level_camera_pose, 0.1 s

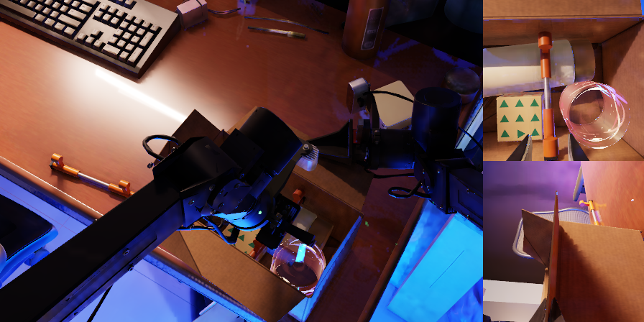R 84 741 469, -99 8 10, 9 98 15, 3. L 22 705 339, 27 92 27, 80 -7 -59, 26. Camera 874, -1 86 52, 100 2 0
R521685367401508510509598515003 L506676335527592527580493441026

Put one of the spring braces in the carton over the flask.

R521685367401508510509598515000 L504678333511598518581501442026
